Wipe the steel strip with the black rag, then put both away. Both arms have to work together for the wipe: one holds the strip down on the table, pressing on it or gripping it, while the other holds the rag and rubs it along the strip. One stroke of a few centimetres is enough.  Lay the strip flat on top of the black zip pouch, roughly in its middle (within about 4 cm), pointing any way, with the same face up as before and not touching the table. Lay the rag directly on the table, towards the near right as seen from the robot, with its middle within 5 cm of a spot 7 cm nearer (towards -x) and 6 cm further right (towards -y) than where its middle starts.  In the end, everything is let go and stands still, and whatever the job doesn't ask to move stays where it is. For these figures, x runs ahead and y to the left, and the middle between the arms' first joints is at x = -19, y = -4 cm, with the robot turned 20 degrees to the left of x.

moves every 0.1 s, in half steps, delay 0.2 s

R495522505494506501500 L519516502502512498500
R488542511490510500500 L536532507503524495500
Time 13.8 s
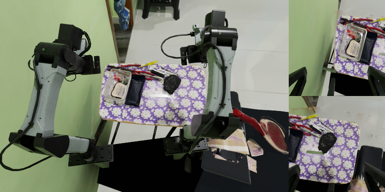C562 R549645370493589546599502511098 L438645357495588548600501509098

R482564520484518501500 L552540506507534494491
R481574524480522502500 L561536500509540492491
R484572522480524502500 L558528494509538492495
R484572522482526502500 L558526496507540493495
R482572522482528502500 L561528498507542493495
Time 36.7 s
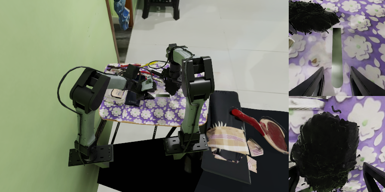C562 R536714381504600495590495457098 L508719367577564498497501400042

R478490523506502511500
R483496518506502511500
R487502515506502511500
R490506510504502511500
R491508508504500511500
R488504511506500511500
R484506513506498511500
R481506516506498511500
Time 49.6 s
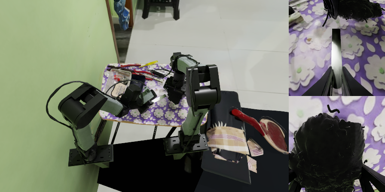C562 R538715366500600490590496457083 L506719356568563538547503412016

R517468513514500499490 L500494502
R517470511512500500490 L502494502
R513474516512500500490 L503494504
R512474520512500500490 L503494504
R511476522512500500490 L503494504
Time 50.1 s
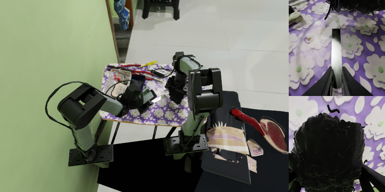C562 R540712365499600493590497457083 L505719356567564538547502412016

R509476523512502500490 L503494504
R509476523512502500490 L503494504
R509476523512502500490 L503494504
R509476523512502500490 L503494504
R509476523512502500490 L503496504
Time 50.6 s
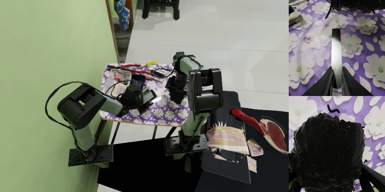C562 R540712365499600493590497457083 L505719355567564538547502412016

R509476523512502500490 L503496504
R506478521510500500490 L503496504
R504484520508500500490 L503496504
R502486518506500501490 L503496504
R502488518506500501490 L503496504
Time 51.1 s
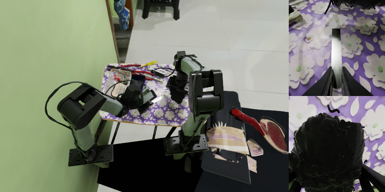C562 R541711365500600495590498457083 L505719355567564538547502412016

R500488518506500501490 L503496504
R500488518506500501490 L503496504
R500488518506500501490 L503496504
R500488518506500501490 L503496504
R500488518506500501490 L503496504
R500488518506500501490 L503496504
R498490513 L504496501
R499496506 L504496501
R499498504 L503496504
L503496504
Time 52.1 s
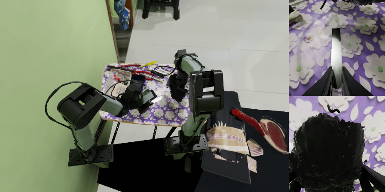C562 R542709367500600497590499456083 L505719355567564538547502412016

L503496504
R505510493 L503468504504492497490
R511522483 L503440504504486497490
R510530478 L500412508505478497490
R508540470 L504390520511472494490
R504540471494498499490 L511380532518470488490
R503544473494498499490 L508380547523466483490
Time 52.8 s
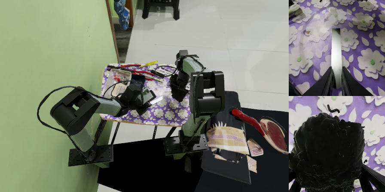C562 R543711368499600500590501456083 L502717352561570536551500414016

R501548473492498500490 L498392549521462483490
R501540473490498500490 L484412550519454484490
R502534471488500500490 L482418551521448483490
R502532471488500500490 L472428555521442483490
R500532471488500500490 L464438554521440485490
